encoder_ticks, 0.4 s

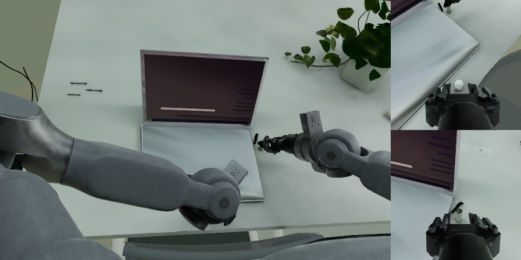R joints -32 39 -35 98 79 -31 32, 551 -204 43, 62 16 -77, 25 -97 0, 42. L joints -2 -56 83 -117 -108 25 -51, 333 -26 44, 29 -30 -91, -72 -70 0, 42. Camera -3 197 847, 58 -18 -79, -10 -98 15
1689,2494,1653,3168,2948,1700,2413,42,2025,1407,2990,722,817,2332,1466,42

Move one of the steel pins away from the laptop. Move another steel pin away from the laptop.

1730,2493,1593,3157,2966,1735,2415,0,2018,1400,3005,734,819,2321,1477,0
